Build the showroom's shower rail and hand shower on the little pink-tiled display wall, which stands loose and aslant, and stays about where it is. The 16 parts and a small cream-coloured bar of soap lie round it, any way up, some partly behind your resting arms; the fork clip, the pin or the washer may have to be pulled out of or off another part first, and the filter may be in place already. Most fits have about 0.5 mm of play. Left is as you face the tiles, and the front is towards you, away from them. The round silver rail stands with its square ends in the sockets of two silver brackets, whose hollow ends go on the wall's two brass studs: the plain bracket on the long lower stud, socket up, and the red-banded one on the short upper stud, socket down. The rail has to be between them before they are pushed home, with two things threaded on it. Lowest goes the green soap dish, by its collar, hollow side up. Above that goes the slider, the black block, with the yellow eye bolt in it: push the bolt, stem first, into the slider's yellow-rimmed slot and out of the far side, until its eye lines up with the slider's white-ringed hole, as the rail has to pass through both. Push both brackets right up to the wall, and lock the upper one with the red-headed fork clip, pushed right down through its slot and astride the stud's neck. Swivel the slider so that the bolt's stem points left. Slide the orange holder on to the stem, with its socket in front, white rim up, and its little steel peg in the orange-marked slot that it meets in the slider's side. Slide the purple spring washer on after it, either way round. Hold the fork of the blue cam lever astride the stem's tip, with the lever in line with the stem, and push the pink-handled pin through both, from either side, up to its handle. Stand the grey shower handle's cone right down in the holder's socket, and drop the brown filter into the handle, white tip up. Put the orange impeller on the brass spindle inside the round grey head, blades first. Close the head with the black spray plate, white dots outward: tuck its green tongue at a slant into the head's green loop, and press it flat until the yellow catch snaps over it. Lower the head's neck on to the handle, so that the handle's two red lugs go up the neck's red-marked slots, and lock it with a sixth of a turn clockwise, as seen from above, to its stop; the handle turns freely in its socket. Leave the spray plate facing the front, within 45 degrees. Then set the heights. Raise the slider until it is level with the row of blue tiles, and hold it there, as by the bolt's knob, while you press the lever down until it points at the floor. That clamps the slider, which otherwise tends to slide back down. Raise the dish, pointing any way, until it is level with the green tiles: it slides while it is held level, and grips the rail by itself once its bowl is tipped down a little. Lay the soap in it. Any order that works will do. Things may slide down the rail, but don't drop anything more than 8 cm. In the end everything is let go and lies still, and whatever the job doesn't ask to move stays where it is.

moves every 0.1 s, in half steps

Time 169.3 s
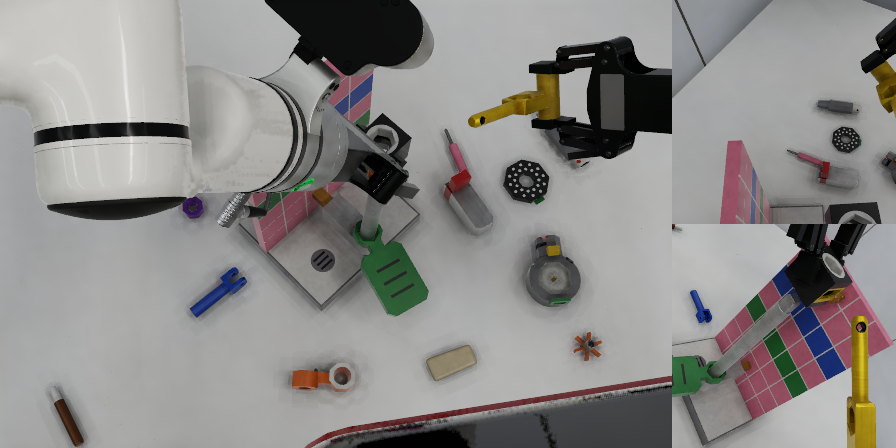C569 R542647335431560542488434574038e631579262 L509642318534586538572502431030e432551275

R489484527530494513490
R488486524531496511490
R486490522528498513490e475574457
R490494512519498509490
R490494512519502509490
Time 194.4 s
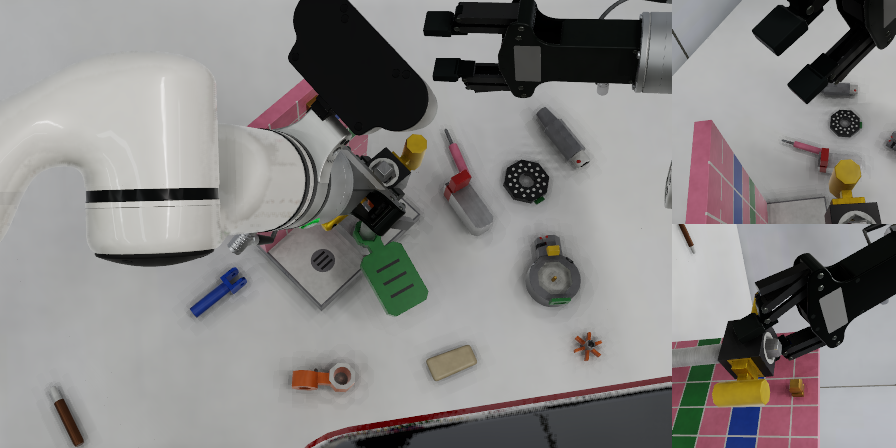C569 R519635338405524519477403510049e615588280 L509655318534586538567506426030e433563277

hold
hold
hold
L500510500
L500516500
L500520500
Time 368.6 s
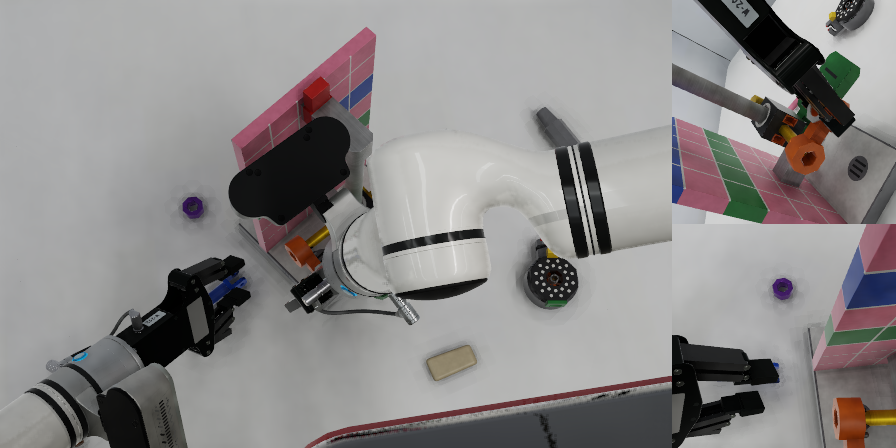C569 R498687307482596521577500563026e563588293 L477691309558547567509577437030e418606228

R505500505
R505500505
R503500505
R504500503
R506500503
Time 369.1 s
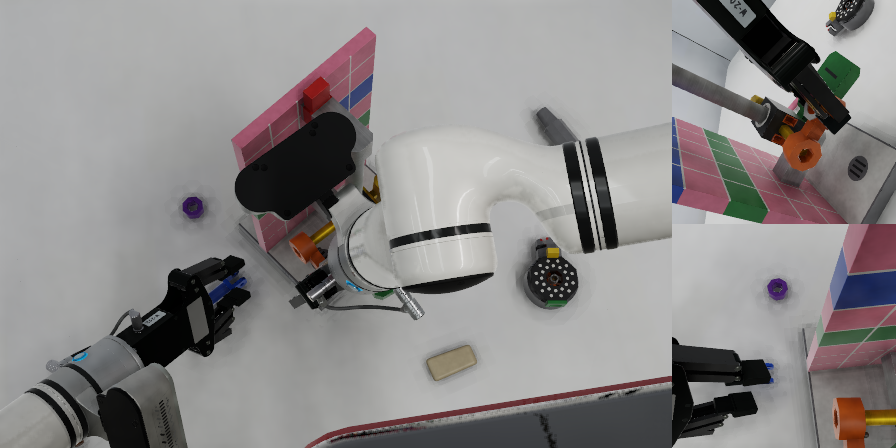C569 R499687308482596522578500563026e564588294 L477691309558547567509577437030e418606228

R504500503
R503500505
R503500505
R505500505
R506500503
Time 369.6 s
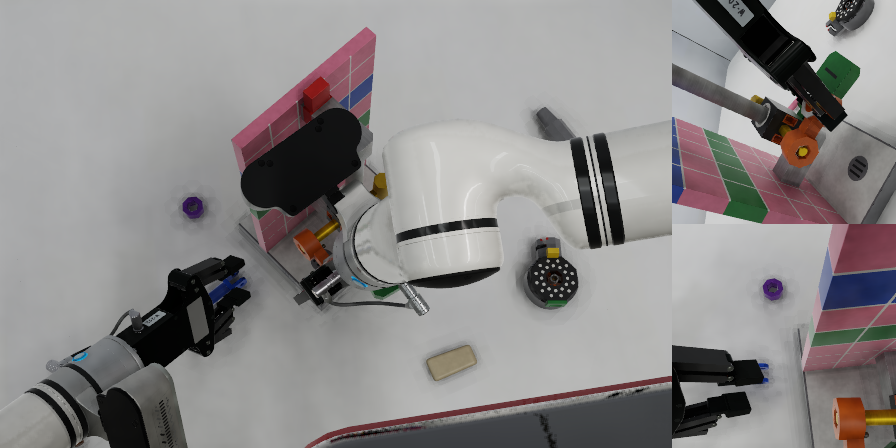C569 R500687309482596522578500563026e565588294 L477691309558547567509577437030e418606228

R504500503
R504500503
R503500505
R505500505
R503500505
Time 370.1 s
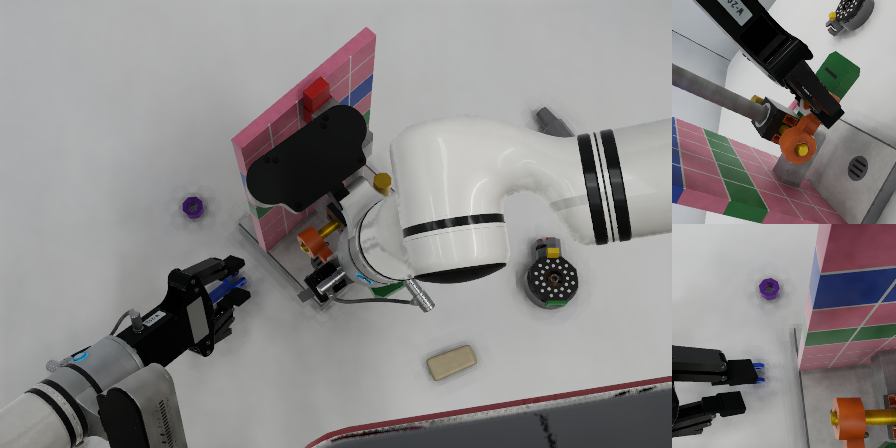C569 R501687310482596522578500563026e566588294 L477691309558547567509577437030e418606228

R505500505
R504500503
R506500503
R504500503
R505500505
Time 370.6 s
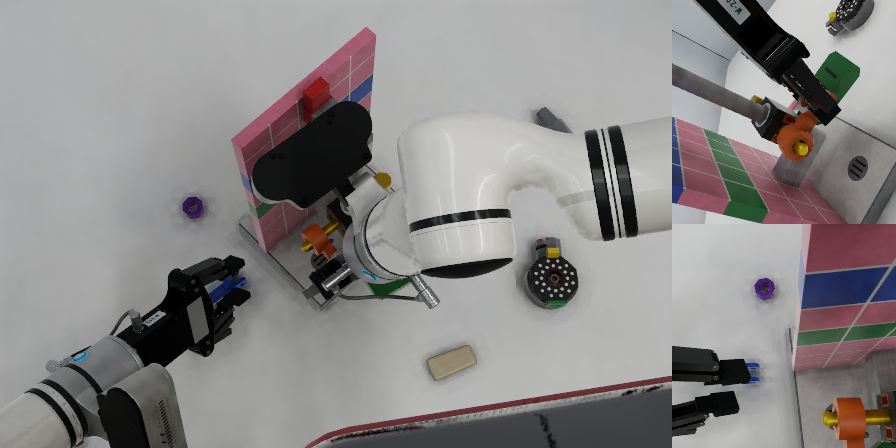C569 R502687311482596522578500563026e567588294 L477691309558547567509577437030e418606228

R503500505
R505500505
R505500505
R505500505
hold
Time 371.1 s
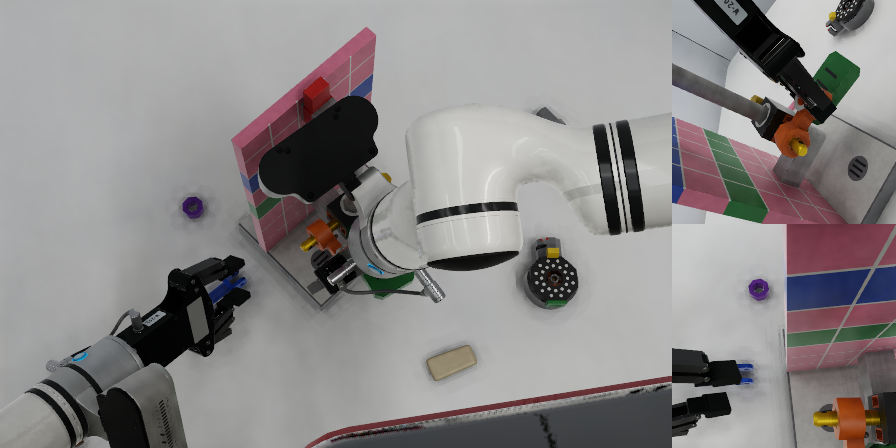C569 R503687312482596522578500563026e568588295 L477691309558547567509577437030e418606228

R504500503
R506500503
R506500503
R504500503
R503500505
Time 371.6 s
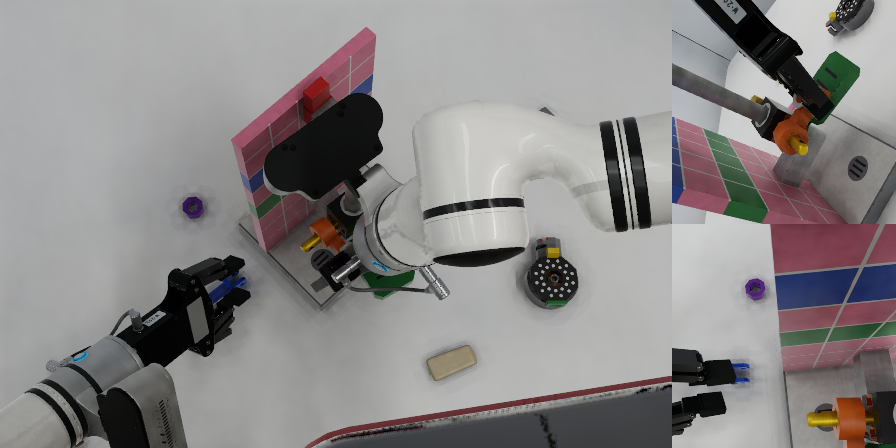C569 R504687312482596521577500563026e568587295 L477691309558547567509577437030e418606228

R505500505
R505500505
R505500505
R504500503
R506500503
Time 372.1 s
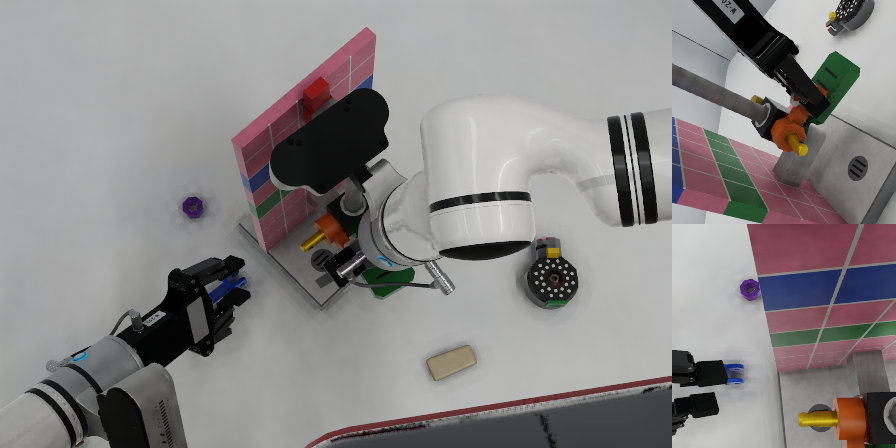C569 R505687313482596522578500563026e569587295 L477691309558547567509577437030e418606228

R506500503
R504500503
hold
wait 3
R502500502500500500514
R502500502500500500512
